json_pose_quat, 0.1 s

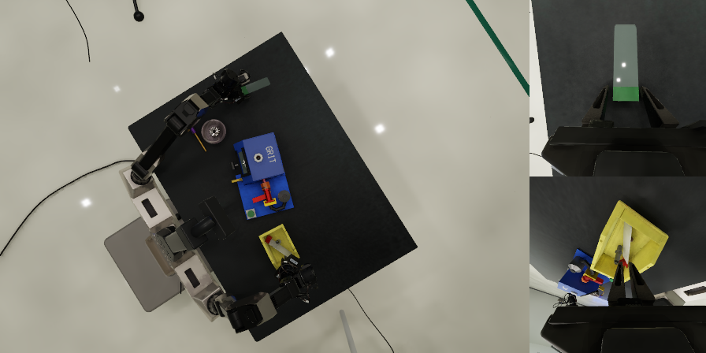R 310 -302 119, 15 27 -95, -90 -36 -24, 13. L 555 428 22, 64 -7 -76, -11 -99 0, 59. Camera 382 -31 1459, 3 5 -100, 85 -52 0
{"right": {"position": [0.310, -0.302, 0.119], "rotation": [0.156, -0.823, 0.546, 0.014], "gripper": 0.013}, "left": {"position": [0.555, 0.428, 0.022], "rotation": [0.018, 0.937, -0.052, 0.344], "gripper": 0.059}}

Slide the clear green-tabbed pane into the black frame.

{"right": {"position": [0.310, -0.302, 0.120]}, "left": {"rotation": [0.018, 0.936, -0.052, 0.348], "gripper": 0.018}}
